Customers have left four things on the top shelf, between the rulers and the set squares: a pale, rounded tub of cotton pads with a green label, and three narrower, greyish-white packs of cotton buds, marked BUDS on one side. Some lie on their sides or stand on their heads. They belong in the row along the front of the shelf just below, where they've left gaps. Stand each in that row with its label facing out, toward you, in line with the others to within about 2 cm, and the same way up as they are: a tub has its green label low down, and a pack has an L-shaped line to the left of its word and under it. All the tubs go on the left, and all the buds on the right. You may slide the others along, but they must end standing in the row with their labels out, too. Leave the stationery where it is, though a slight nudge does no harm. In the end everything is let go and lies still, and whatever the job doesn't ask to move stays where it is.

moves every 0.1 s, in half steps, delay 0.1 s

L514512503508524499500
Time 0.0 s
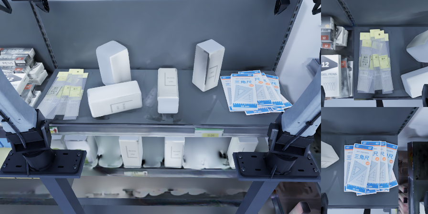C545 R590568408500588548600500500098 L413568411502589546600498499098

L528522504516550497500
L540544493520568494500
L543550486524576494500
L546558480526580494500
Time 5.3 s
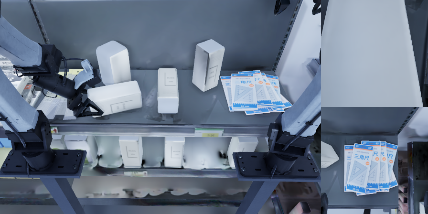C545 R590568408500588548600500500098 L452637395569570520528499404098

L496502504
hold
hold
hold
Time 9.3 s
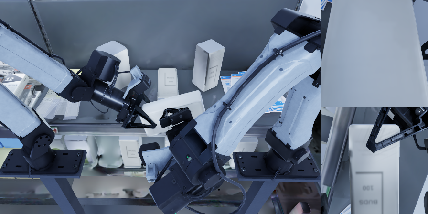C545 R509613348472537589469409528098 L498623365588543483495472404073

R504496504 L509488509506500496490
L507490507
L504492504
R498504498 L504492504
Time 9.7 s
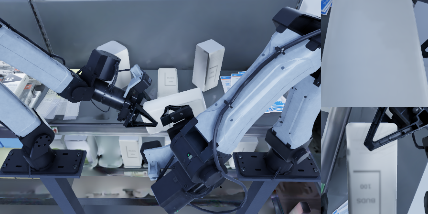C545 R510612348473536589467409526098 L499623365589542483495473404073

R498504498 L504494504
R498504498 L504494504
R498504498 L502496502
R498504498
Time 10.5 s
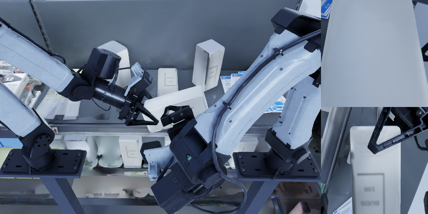C545 R510612348473536589467409526098 L500622366589542484495474404073

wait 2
R487506513
R474514526500498502500
R473516536
R477516538
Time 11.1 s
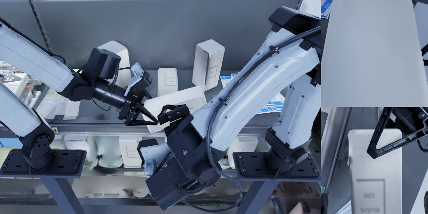C545 R507615352475537590468409528098 L500622366589542484494474404073

R481508532502494502500
R480500530502494504500
R480500528503494506500
R484500529502496504500
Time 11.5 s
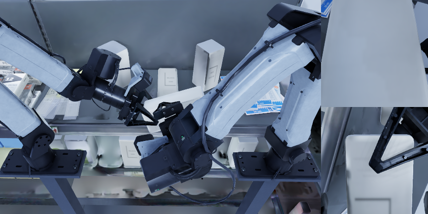C545 R506617358475537589467410528098 L499622366589542484495474404073

R486500527502496504500
R488500525501496506500
R494498521503496506500
R495494516503498506500
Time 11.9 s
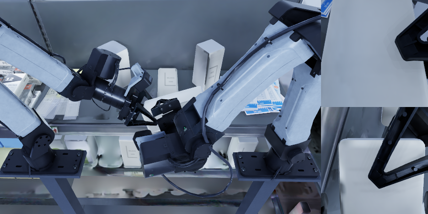C545 R505619362475537589466410528098 L499622366589542484495474404073

R495490508
R496490504
R498490502
R500490502
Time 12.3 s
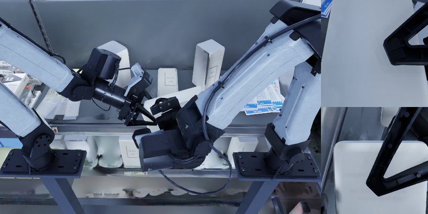C545 R504619363475537589467410528098 L499622366589542484495474404073

R502490502
R502490502
R502490502
R500492502
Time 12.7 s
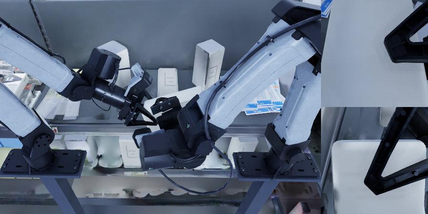C545 R504619363474536589468409528098 L499622366589542484495474404073

hold
hold
hold
hold
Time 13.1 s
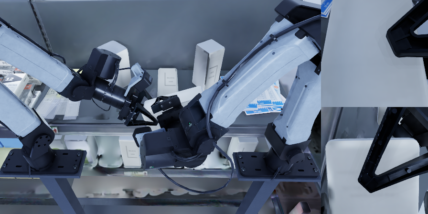C545 R504618363474536590468409527098 L499622366589542484495474404073

R502502500500500498460
R502502500500500498460
R500502500500500500473
R500500500500500500482
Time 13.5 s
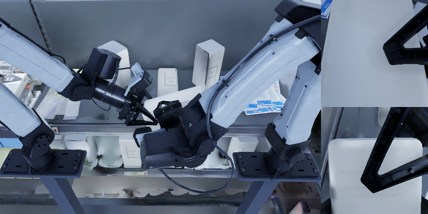C545 R504618363474536590468409527070 L500622366589542484494474404073

R500500500500500500482
R500500500500500500482
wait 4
L500502500500500500527
L500502500500500500527
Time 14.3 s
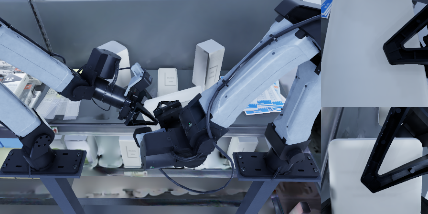C545 R504618363474536590468409527070 L500622366589542484494474404078

L500502500500500500520
hold
hold
hold
L496508494496502502500
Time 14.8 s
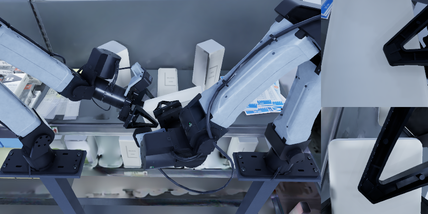C545 R504618363474536589468409527070 L500622366589542484494475403098

L493512489494504504500
L477500490496506504500
L461488495496506502500
L450480498
L446478499
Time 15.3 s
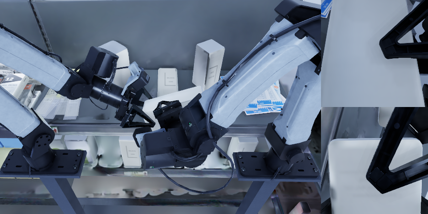C545 R504618363474536589468409527070 L496619367590541484494475403098

L447486492494506503500
L449490488494508504500
R502500500 L448494482493508507500
R504502502 L448494478491510507500
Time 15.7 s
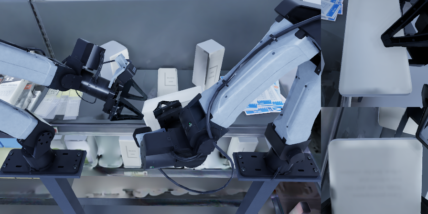C545 R504618363474536589468409527070 L489616369590541485494477403098

R516530479499496488490 L441492489485500511500
R526558458500490478490 L434490500481492516500
R536594433503480462490 L432470528480474522500
R547622420504476450490 L434452548480462528500
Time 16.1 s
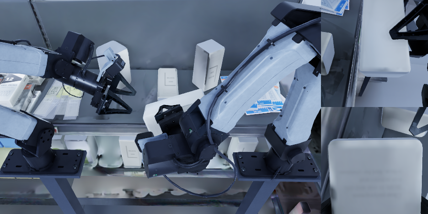C545 R506624358471537588461411524070 L480612373589545490503474403098

R562636422503476442490 L433436562483452532500
R568638428505478439490 L428436570483446534500
R573640442507480437490 L422448573479442536500
R574642450510480435490 L418460575475440536500
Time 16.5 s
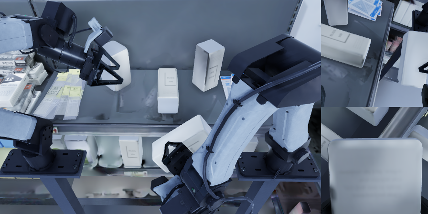C545 R514645345468541585433426511070 L471596388583554514530478407098

R572644474512488433490 L428484570473446532500
R565646490512494435490 L434502568471450531500
R580638519514502435490 L444516555472460524500
R598628542516506432490 L452516550478464522500
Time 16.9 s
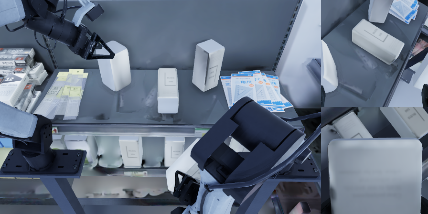C545 R522667342475543587414449501070 L462591401570565529554477419098

R616606560518508432490 L459514540481472518500
R624592566518510434490 L467510531485476513500
R620572564517510440490 L473510518487482509500
R609558559515510444490 L480512506489488507500
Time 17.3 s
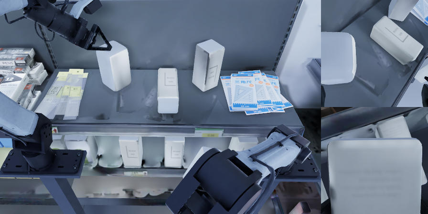C545 R537684351489540591403474500070 L458591408563570533564478426098

R591538554512508453490 L486512497490492505500
R579526551511506459490 L488510495490492505500
R569512550511506465490 L490510495490494505500
R565502551511506465490 L490510495490494505500
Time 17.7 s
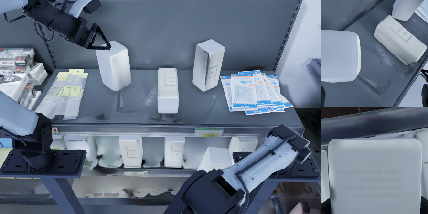C545 R546691357496538592401487501070 L457591408562571534565478427098

R554492542509504469490 L492508497492496503500
R545484532510502473490 L494506497494496503500
R536480523510498477490 L498504498
R534480519510498477490
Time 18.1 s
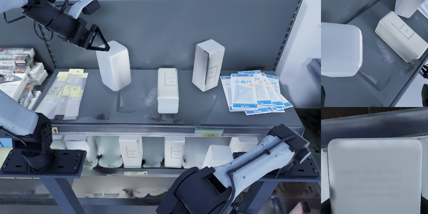C545 R548693360499539592401490504070 L456593408560573532567476430098

R536478521512498477490
R536478521512498477490
R534478519512500479490
R525480516511500483490
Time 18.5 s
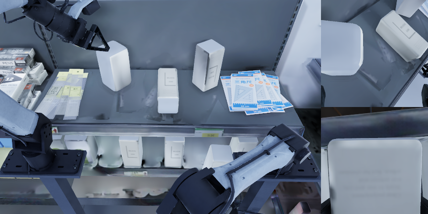C545 R550692361501537593400494503070 L456593408560573533567476430098

R515484509507500487490
R508490503503500492490
R504496502
hold
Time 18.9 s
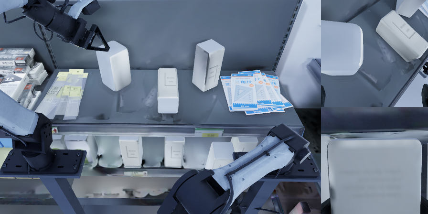C545 R552690362502534594400500502070 L456593408560573533567476430098

hold
hold
hold
R496504502498500502490
R488508505500496504490
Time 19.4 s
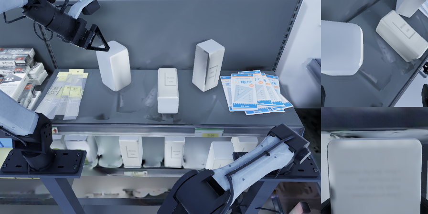C545 R552690362502534594400501502070 L456593408560573533567476430098

R489510509500496504490
R487512511499496506490
R485514513497496508490
R485516515497496510490
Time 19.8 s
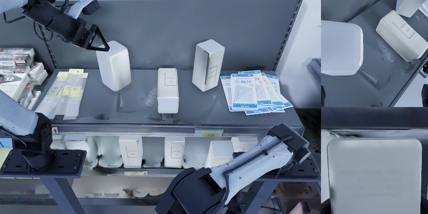C545 R552690364503533594400502502070 L456593408560573533567476430098

R486514519499494508490
R486516519499494508490
R485514517499494510490
R485514517499494510490
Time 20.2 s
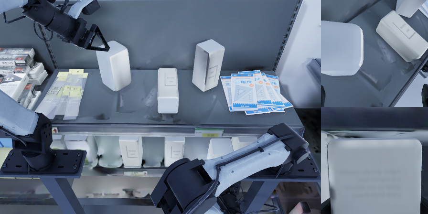C545 R553691367503533594400503502070 L456593408560573533567476430098

R483512515499494510490
R485510515499496510490
R483510513499494512490
R483510511499494512490
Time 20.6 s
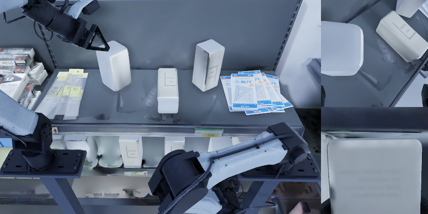C545 R554692370504534594400503503070 L456593408560573533567476430098

R481510512501494512490
R481508512501496512490
R481508512501496512490
R483506511501494512490
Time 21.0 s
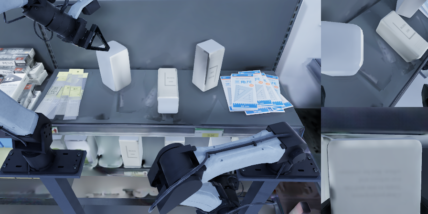C545 R554693372504534594400504503070 L456593408560573533567476430098

R481506512501494512490
R481506510503494512490
R477506510503496514490
R477506508503496514490
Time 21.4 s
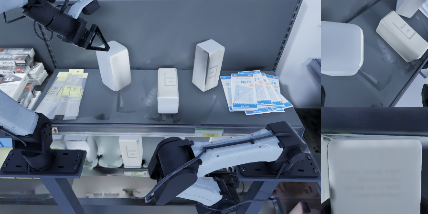C545 R554693374504535594400505502070 L456593408560573533567476430098

R481504510503496514490
R485500511503498514490
R487498509503498512490
R484498505505498514490
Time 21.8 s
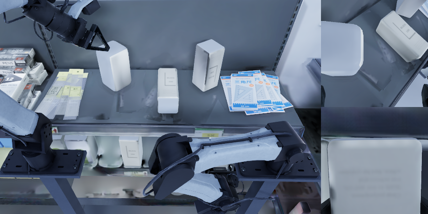C545 R555694375505535593400505503070 L456593408560573533567476430098

R480502500503498514516
R482504498503498516516
R486502497503500514513
R489502493501504514500
